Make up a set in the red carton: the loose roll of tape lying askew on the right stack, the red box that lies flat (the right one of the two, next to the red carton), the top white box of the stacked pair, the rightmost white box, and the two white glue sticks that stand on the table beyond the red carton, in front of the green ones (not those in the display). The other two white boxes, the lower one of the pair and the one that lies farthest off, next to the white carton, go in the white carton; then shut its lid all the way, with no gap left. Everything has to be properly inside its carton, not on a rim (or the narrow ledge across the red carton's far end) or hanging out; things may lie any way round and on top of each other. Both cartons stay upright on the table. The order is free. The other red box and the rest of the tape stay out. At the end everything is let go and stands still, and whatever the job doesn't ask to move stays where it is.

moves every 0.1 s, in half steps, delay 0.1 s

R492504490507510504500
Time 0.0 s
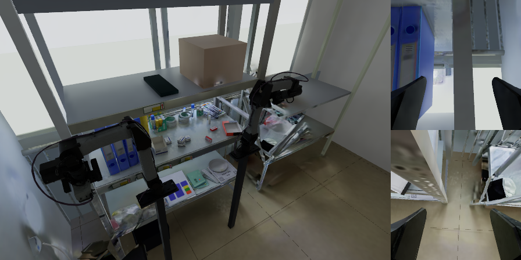C536 R627670561458556571584494555087 L376672402473588540415498448087

R481508482513522510500
R456512467514528513500
R443500467517530510500
R447492476517524507500
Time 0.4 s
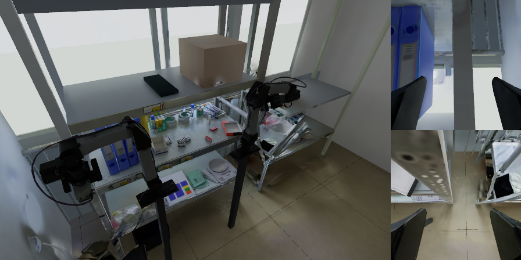C536 R622676556462555574588498547087 L376672402473588540415498448087

R444494481517522507500
R440500483517520510500
R445500486515518511500
R441500491514516508494
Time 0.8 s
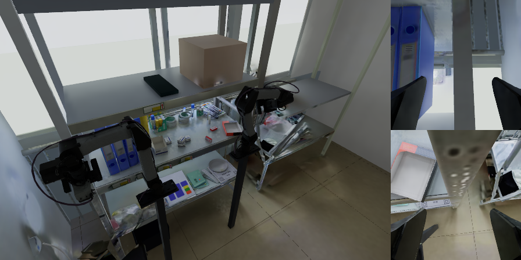C536 R612678551468551580593498538087 L376672402473588540415498448087

R437504493511514509494
R445504495509510508500
R440506500508508507486
R435514504504508505486
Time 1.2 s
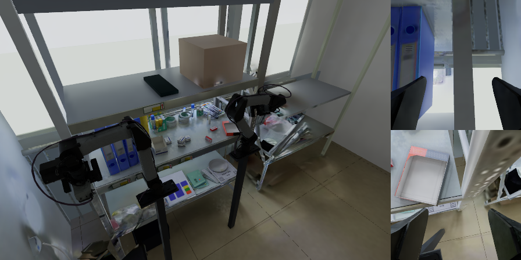C536 R602681548473549583595499531079 L376672402473588540415498448087

R447514504501506505491
R449510505502502501481
R450512510502500501482
R439520508500496500490
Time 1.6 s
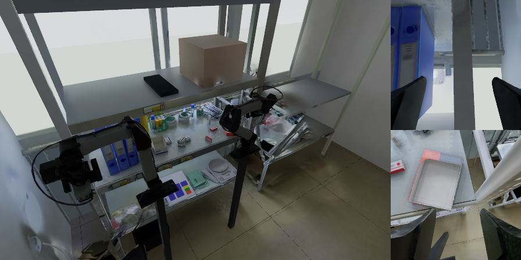C536 R591684547471548583594500533055 L376672402473588540415498448087

R437512509504494500482
R440504516509492501482
R443504518509492501490
R439498520512492503484
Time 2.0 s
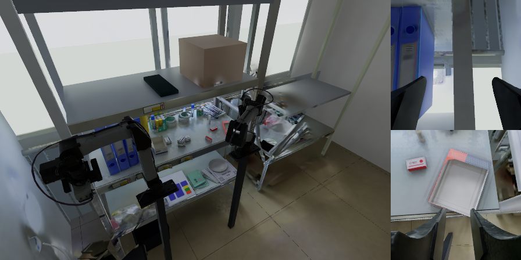C536 R576688546460548578589501545033 L376672402473588540415498448087

R439488525517494503484
R449484528518498506490
R449474532521500508488
R444466537523502511489
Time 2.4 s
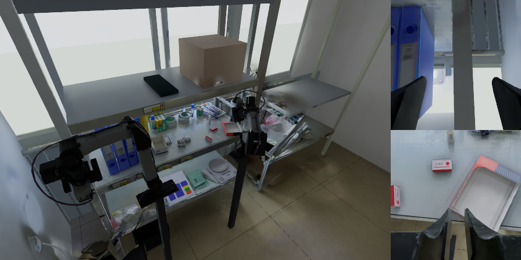C536 R563691545448547571581502558014 L376672402473588540415498448087

R439460536525500512500
R437452537528504516496
R434446538528508519500
R426446535525506521500
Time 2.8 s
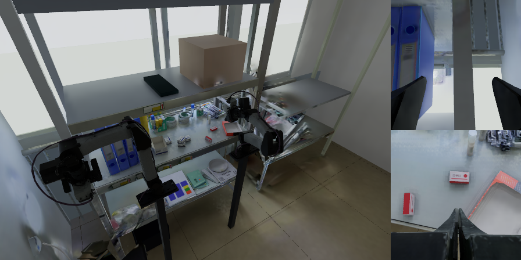C536 R551691545439543567574502567000 L376672402473588540415498448087

R448450537521510519500
R448450534520512521500
R437450524521508524500
R417452511521502524500
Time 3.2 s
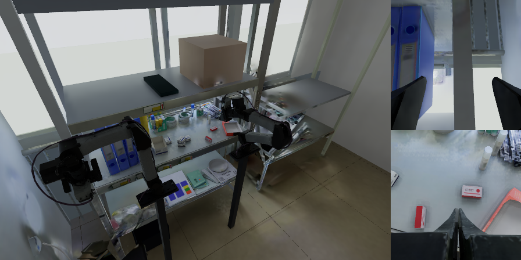C536 R540689545435538565571502570000 L376672402473588540415498448087

R434454514517506522500
R435450515516510524500
R430448512517510526500
R416450502517506526500
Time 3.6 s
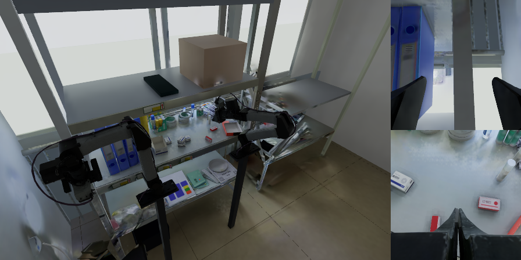C536 R529690543430537562567502574000 L376672402473588540415498448087

R430450508515508525500
R430444508516512528500
R424440507515514530500
R413434498516512532500
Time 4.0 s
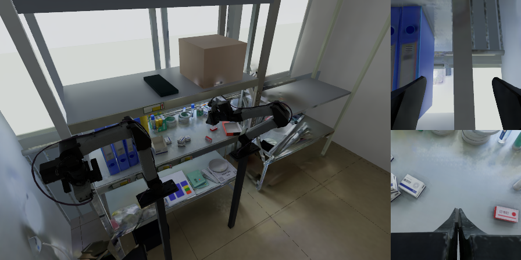C536 R518693539429537560564500577000 L376672402473588540415498448087

R407428501516514535500
R401416502516518540500
R410404507516518544500
R406404505516520544500
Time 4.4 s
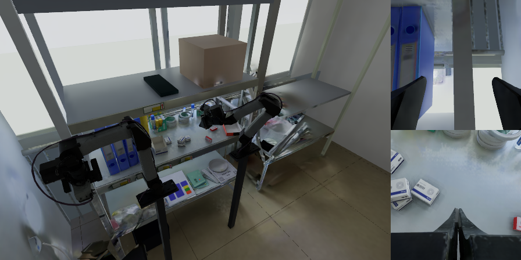C536 R506696535428535560563496578000 L376672402473588540415498448087

R406412503514520543500
R412420499512518539500
R413424498513520540500
R411424497512520542500
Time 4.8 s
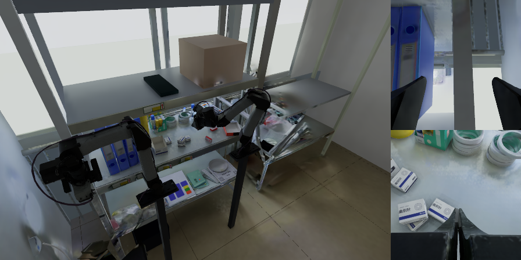C536 R493694533428528564565495576000 L376672402473588540415498448087

R417430495512518539500
R415432494513518538500
R412432492514520539500
R417436491514518536500
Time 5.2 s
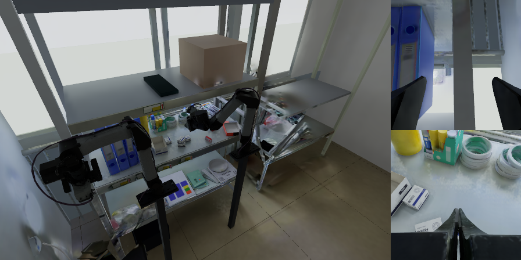C536 R481693530429520568569496573000 L376672402473588540415498448087

R418442489515516534500
R418444489515518534500
R419446487513516533500
R417452484513514533500
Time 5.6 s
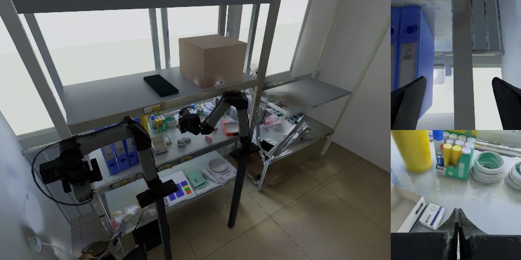C536 R468692527431510572572497570000 L376672402473588540415498448087

R419452485511512532500
R416456485511512532500
R416462485511506529500
R416468485509502528500
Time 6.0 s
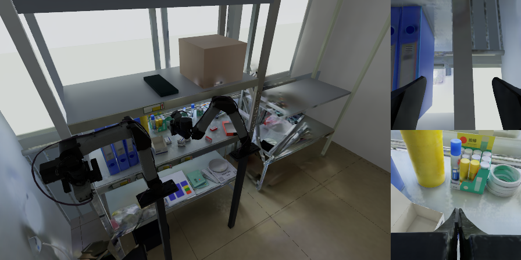C536 R454692524432500573573499568000 L376672402473588540415498448087

R414472484507498527500
R430472485506496525500
R427470490506488525500
R419468496508478526500
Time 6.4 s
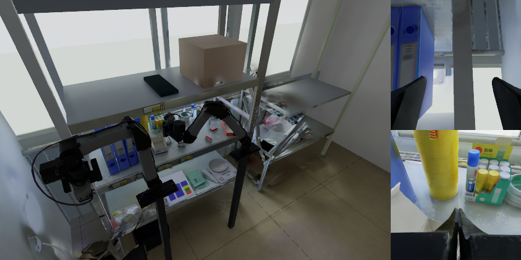C536 R442693523432493573573502568000 L376672402473588540415498448087

R409466500507472527500
R414466517506462525500
R422462533505454524500
R435462540503446523500
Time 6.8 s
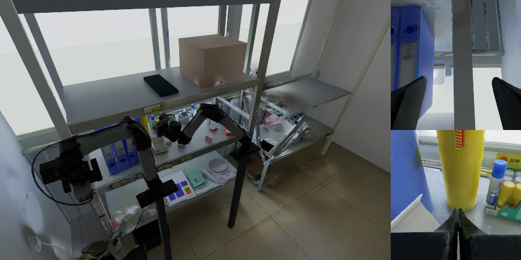C536 R430692523423487563563504578000 L376672402473588540415498448087

R442468536500440521500
R454482524499436513500
R462492513498434508500
R474500508498434503500
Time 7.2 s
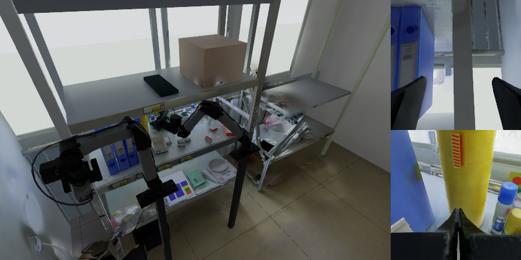C536 R424690533412483544543507590000 L376672402473588540415498448087

R487504506499434502500
R500512507499434497500
R512518507499434495500
R524528503500436488500
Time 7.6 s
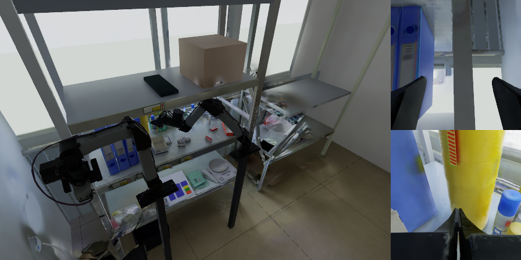C536 R424692539402487518517508598000 L376672402473588540415498448087

R532536500502438485500
R540540498504440481500
R546542497508440479500
R548542498512442479500
